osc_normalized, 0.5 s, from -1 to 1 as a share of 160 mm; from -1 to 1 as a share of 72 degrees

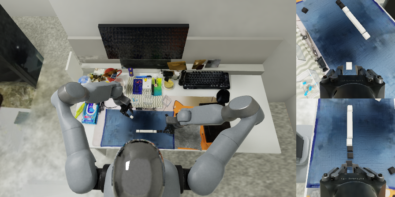R 334 -128 21, -1 34 -94, 100 0 0, 14. L 444 114 30, -20 -27 -94, -82 57 1, 34. Camera -41 -31 1357, 42 2 -91, 1 -100 -1

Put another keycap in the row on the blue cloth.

[0.014, 0.021, -0.027, 0.005, -0.001, -0.005, 0.83, -0.001, -0.003, -0.065, 0.000, 0.000, 0.000, 0.32]
